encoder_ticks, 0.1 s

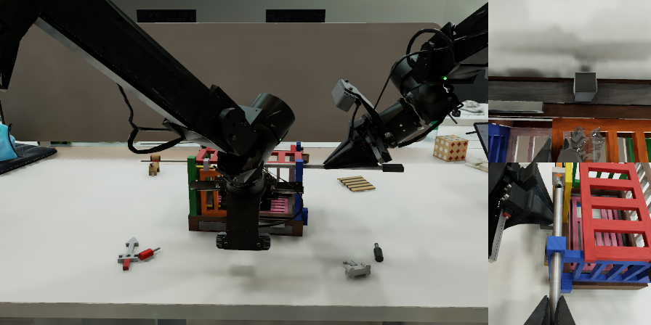R joints 7 104 79 -41 -50 -69, 391 -125 131, 14 79 -60, 99 -11 9, 8. L joints -46 113 75 -13 -28 150, 399 6 56, 70 -8 -71, 11 99 -1, 8. Camera -228 17 343, 95 0 -32, 0 -100 0
2129,3233,2952,1580,1482,1263,8,1521,3338,2899,1901,1734,3750,8

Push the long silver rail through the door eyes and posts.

2138,3248,2967,1575,1473,1277,0,1521,3338,2899,1901,1734,3750,0
